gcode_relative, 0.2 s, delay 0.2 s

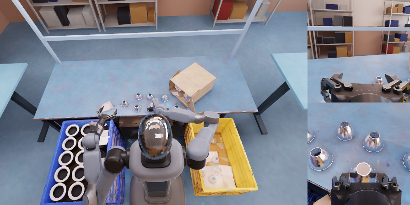R 543 23 27, 57 24 -79, 39 -92 0, 70. L 421 330 250, 94 -26 -23, -27 -96 -1, 103. Camera -197 -2 1298, 53 0 -85, -3 -100 -2

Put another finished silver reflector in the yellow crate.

T1 G91 G1 X-15.9 Y-16.1 Z-1.0 A0.0 B-0.6 C-0.5 S62.7
